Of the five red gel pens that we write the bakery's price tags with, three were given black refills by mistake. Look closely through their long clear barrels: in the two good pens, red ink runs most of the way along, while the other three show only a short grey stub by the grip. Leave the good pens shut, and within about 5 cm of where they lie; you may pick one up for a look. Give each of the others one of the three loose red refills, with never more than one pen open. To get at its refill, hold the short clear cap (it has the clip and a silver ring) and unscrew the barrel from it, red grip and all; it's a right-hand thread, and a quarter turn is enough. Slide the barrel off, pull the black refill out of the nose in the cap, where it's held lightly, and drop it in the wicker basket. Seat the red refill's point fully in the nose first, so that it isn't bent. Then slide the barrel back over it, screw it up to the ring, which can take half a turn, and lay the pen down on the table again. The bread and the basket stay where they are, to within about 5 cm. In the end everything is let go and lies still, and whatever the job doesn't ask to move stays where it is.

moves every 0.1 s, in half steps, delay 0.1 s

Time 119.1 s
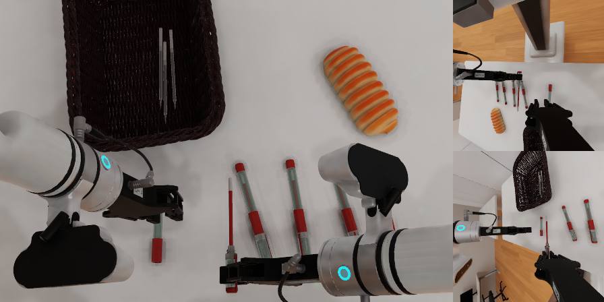C573 R493680269429571501571571500014e598609246 L473680287530595498405530496023e401589269

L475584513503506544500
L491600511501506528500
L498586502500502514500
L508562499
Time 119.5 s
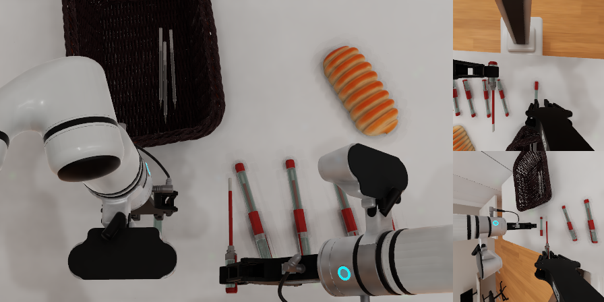C573 R493680269429571501571571500014e598609246 L467697290501600499400501499023e419592277

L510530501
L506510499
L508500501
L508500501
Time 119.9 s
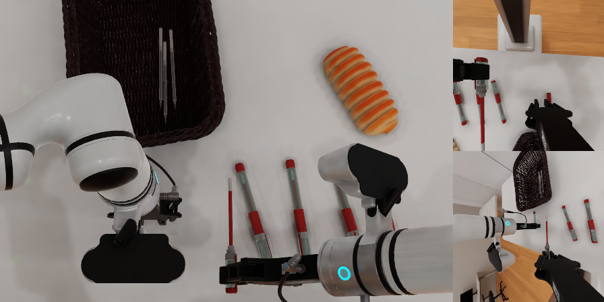C573 R493680269429571501571571500014e598609246 L467703290500600499400500499023e422596276

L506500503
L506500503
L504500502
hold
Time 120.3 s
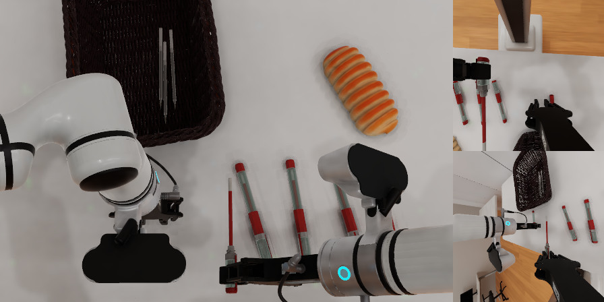C573 R493680269429571501571571500014e598609246 L467703290500600500400500500023e421596276

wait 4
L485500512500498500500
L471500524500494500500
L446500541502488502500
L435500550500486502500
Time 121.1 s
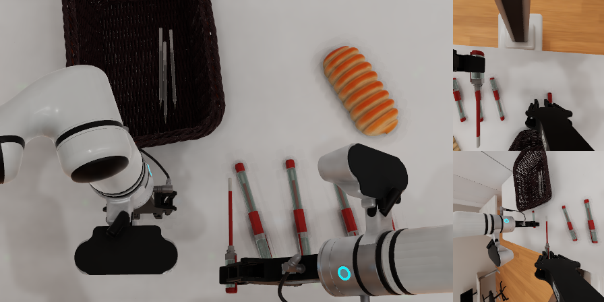C573 R493680269429571501571571500014e598609246 L464703293501600500400501498023e420596276

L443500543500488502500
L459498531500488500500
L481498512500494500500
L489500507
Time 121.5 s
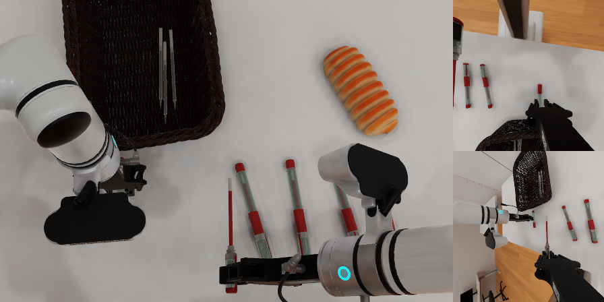C573 R493680269429571501571571500014e598609246 L455703300500600500400500491023e415596275

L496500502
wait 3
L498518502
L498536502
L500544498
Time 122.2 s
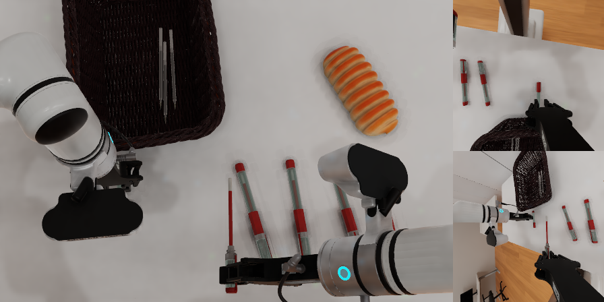C573 R493680269429571501571571500014e598609246 L454705301500600500400500490023e416597275

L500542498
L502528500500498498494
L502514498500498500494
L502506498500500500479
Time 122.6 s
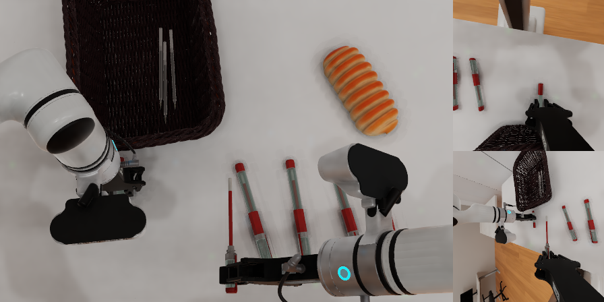C573 R493680269429571501571571500014e598609246 L454712301500600500401500489020e417601274

L502504500500500500482
L500502500500500500489
L500502500500500500489
L500502500500500500489
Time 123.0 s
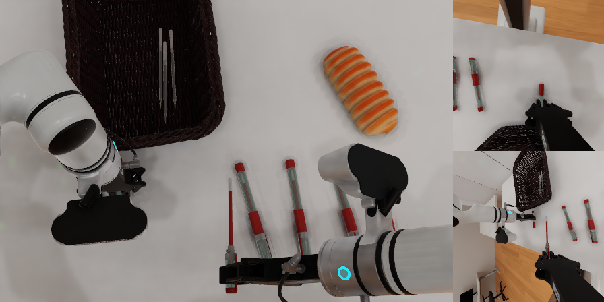C573 R493680269429571501571571500014e598609246 L454712301500600500401500489012e417601274

hold
L500478484
L500454470
L500414462
L504384463
L514386484502504496490
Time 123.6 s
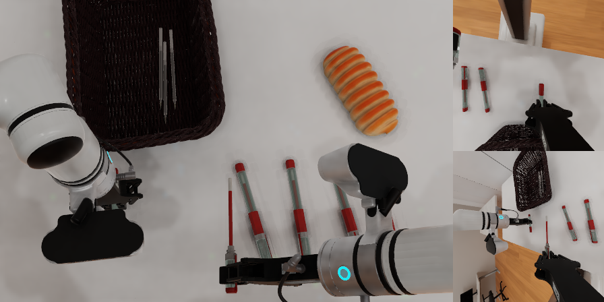C573 R493680269429571501571571500014e598609246 L455700294500600499401500488012e412594274

L521402506503504492490
L555428538503502471490
L588448560502504451490
L599474575503500439490
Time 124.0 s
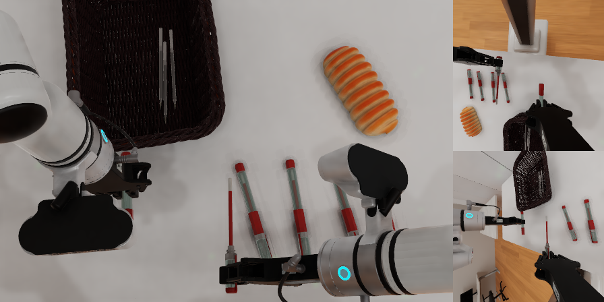C573 R493680269429571501571571500014e598609246 L464682297515599500401515493012e407586273

L601492575502500435490
L600504563499500438490
L597506553497500442490
L575506525497498456490
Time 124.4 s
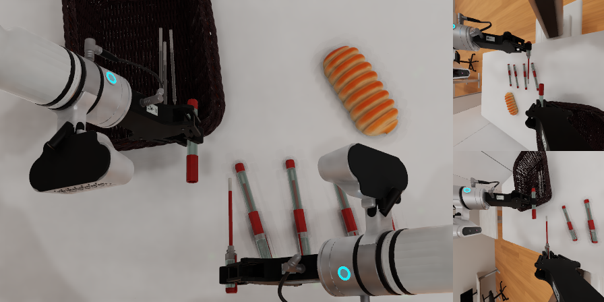C573 R493680269429571501571571500014e598609246 L485679312556583501417556499012e406598270

L555506502496498468490
L528502495498500484490
L510502497497498494490
hold
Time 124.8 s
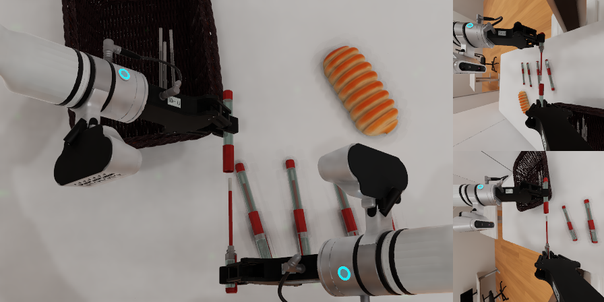C573 R493680269429571501571571500014e598609246 L494680314570571501429570498012e411608268

hold
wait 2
L500498496
L499496492
L497498490
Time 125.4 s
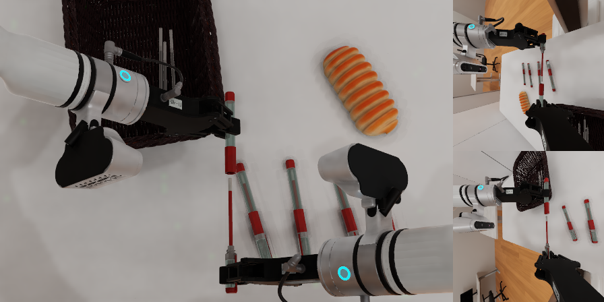C573 R493680269429571501571571500014e598609246 L494680313571570501430571498012e410608267

L497500488
L496502486
L496500486
L497502492
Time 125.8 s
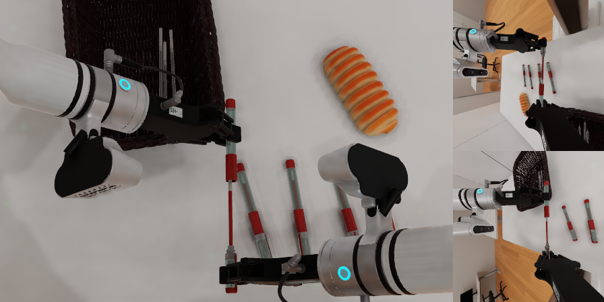C573 R493680269429571501571571500014e598609246 L494680310571570501430571498012e408609266

L498500500
L496500502
hold
L497500492
L498500484
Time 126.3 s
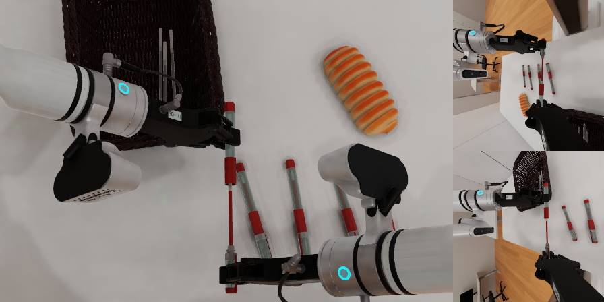C573 R493680269429571501571571500014e598609246 L494680310571570501430571498012e407609265

L498500464
L498500448
L497502438
L497500438
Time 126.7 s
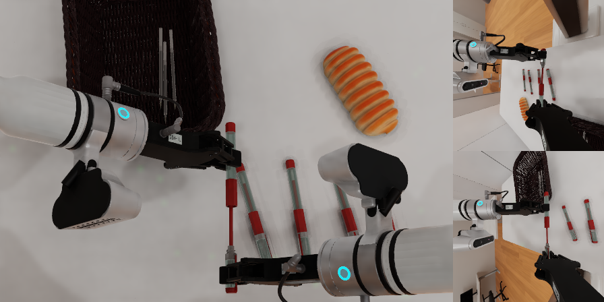C573 R493680269429571501571571500014e598609246 L494679301571570501430571497012e402609262

L498500450
L497500460
L497500472
R500500500500500498490 L497500476
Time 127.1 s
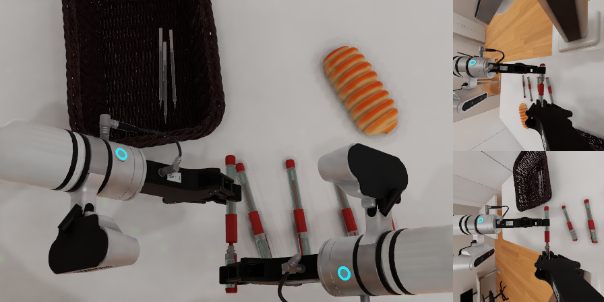C573 R493680269429571501571571500014e598609246 L494679292571570501430571497012e396608258

R502500500499500492490 L498500486501500506490
R502502502501500488490 L499502488499502512490
R503502506504498481490 L501500492500504518490
R503502506503498477490 L499502492499504522490
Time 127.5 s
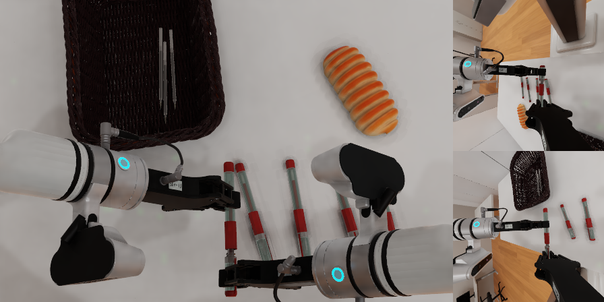C573 R493680268434575500575566498014e597608249 L494680290567574502426567496012e396606259

R500500504504498485490 L501500492502506514490
R499500506504498496490 L501498492501504506490
R501500506 L499500492
R501500506 L501500494
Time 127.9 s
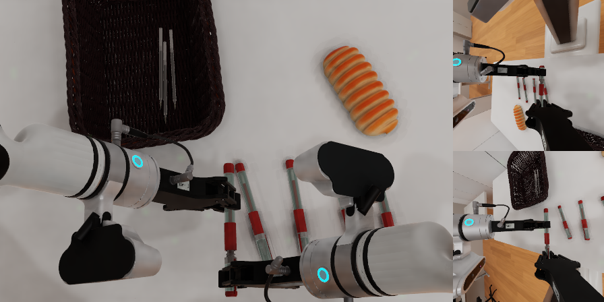C573 R493680268440580500580560500013e594606254 L494680290561579501421561497012e398601263

R503502506 L501500494
hold
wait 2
R502502502501500490490 L502500498501502508490
R502502502502500482490 L500500500500502518490
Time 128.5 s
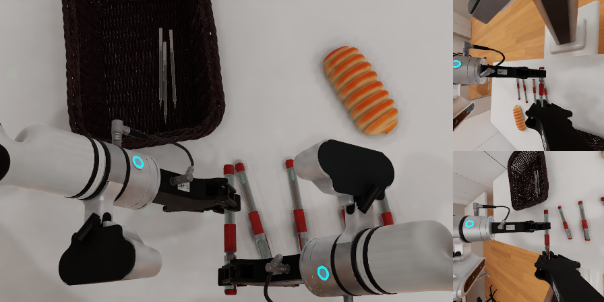C573 R493680268440580500580560499013e593606255 L494680290560580501420560497012e399601264

R502502502503496477490 L500498500501502522490
R502502502501496478490 L500498500501502522490
R502502500501498478490 L502500498501504522490
R504502502501498476490 L504500500501504522490
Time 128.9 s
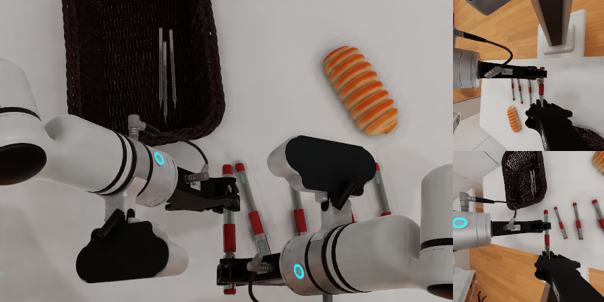C573 R493680268452588500588548499013e585604263 L493680290547588501412547496012e405595270

R504502502502496480490 L504498500500502518490
R504502500502498484490 L504498500500502516490
R502502498500500498490 L504498498500502500490
R502502498499498512490 L504498496500500486490
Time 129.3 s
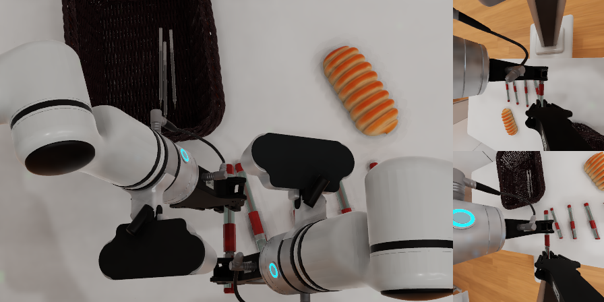C573 R493680268463593501593537500013e578602268 L493680290537593500407537498012e412592274

R502500500499502526490 L504498498499498472490
R502500502500504534490 L504498500500498462490
R502498502498504538490 L502498500497494458490
R500498498497504541490 L500498496497494458490
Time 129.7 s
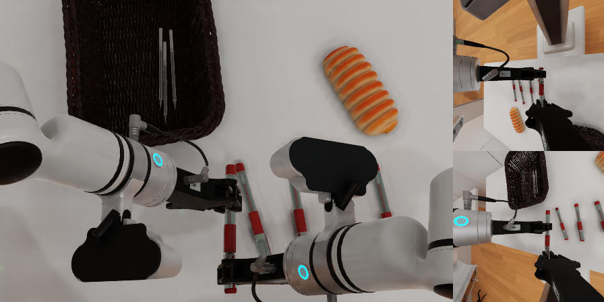C573 R493680268446584500584554503013e589605258 L494680289554584500416554501012e402598267

R500498502495506541490 L500500500497492458490
R500498500495508541490 L500502498495492456490
R500498502495508541490 L500502498493494457490
R500498500493506543490 L500502496493494459490
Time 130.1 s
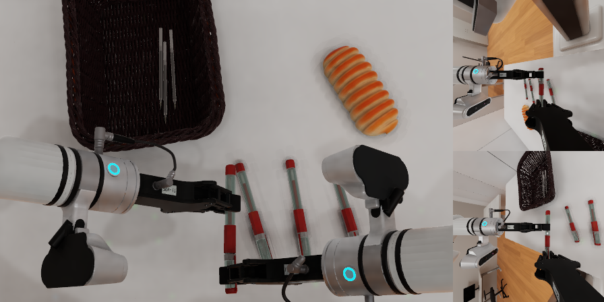C573 R493679269424565500565576504013e599611242 L494679289577564501436577502012e394612253

R500498500491508541490 L500504498493494461490
R498498498490508537490 L500504496494496462490
R498498498493504529490 L498504498495496470490
R500500500495504523490 L498504500495496478490
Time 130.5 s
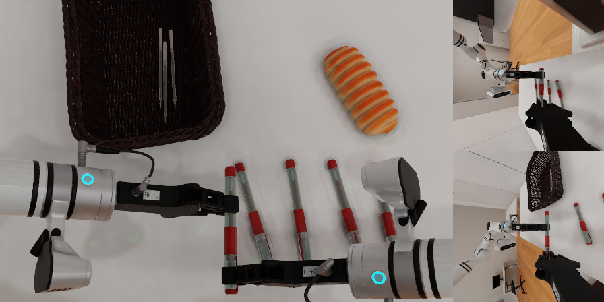C573 R492679268409542500542591501013e596622228 L495678289591541501459591500012e398624243

R500500502495504513490 L498502500497498490490
hold
hold
hold
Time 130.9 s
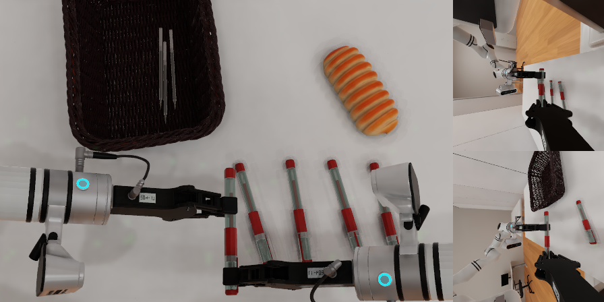C573 R492679268406535500535594499013e593626226 L495679289594535501465594499012e401627242

L498500502500498500514
L498500502500498500512
L498500502500500500510
R496496498 L496504502
R498496498
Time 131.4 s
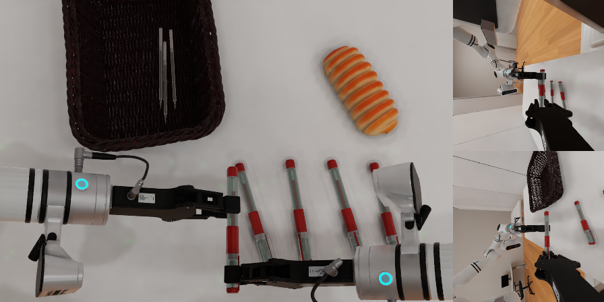C573 R493679269407536501536593498013e593626226 L494679289594535501465594498023e401627242

R498496498
hold
L474492499
L447486498
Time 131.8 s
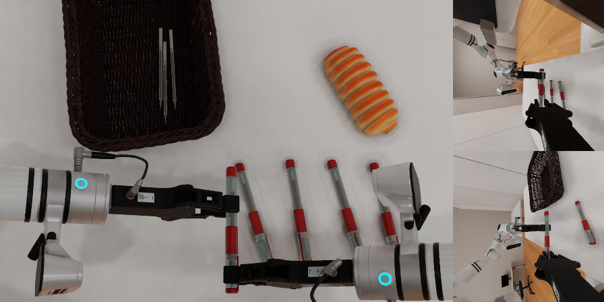C573 R493679269406535501535594498013e593626226 L494678289594535501465594498023e401627242

R498508504502498484490 L409486501498500504500
R497516508502496470490 L387488499497500506500
R496524519506492449490 L402492502499498506500
R497536525508490433490 L430498500
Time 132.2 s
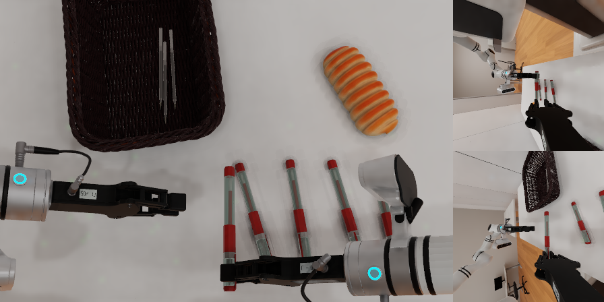C573 R492682269413550500550587496013e595620233 L477675289593537501463593498023e395622241

R495526525513486440490 L466500498
R497516523515488456490 L488502499
R495518527514486452490
R497534525509488437490
